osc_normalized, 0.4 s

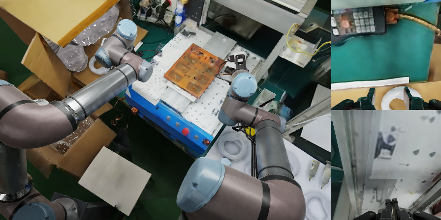R 805 -271 202, 71 -6 -70, 17 98 9, 5. L 760 306 134, 16 34 -93, -90 43 1, 49. Camera 186 -100 994, 39 11 -91, 28 -96 0

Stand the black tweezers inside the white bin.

[-0.160, -0.177, 0.192, -0.235, 0.200, 0.284, 0.99, 0.000, 0.000, 0.000, 0.000, 0.000, 0.000, -0.12]
